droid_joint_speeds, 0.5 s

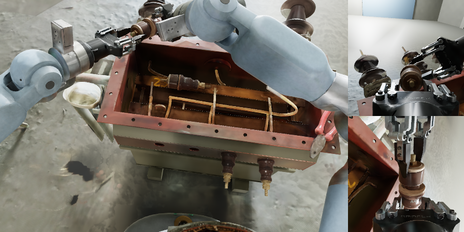R joints -149 -68 135 84 -2 -28 -54, 652 106 786, 55 47 -69, 63 32 71, 41. L joints 148 18 -121 -110 -98 22 -2, 604 151 807, 72 -59 -37, -59 -80 13, 47. Camera 108 28 1380, 40 2 -92, 4 -100 0

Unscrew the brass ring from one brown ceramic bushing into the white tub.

[0.00, 0.00, 0.00, 0.00, 0.00, 0.00, 0.00, 1.00, -0.06, -0.30, -0.04, -0.17, 0.00, 0.10, 0.13, 0.98]
